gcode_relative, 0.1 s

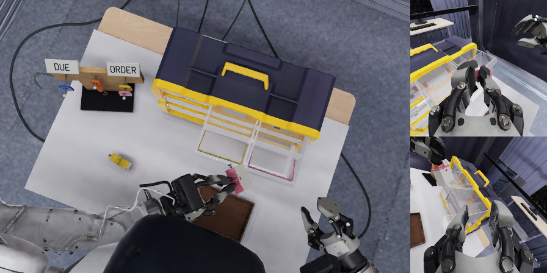R 292 -207 378, 59 81 2, 67 -50 56, 37. L 277 -35 370, 72 -70 -5, -70 -72 -2, 3. Camera 204 -8 1376, 14 5 -99, 36 -93 0

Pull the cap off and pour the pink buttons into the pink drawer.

T1 G91 G1 X7.6 Y1.7 Z-5.7 A-1.8 B-1.9 C0.0 S37.0
T2 G91 G1 X10.1 Y-9.9 Z1.3 A-0.6 B-0.4 C1.1 S0.0
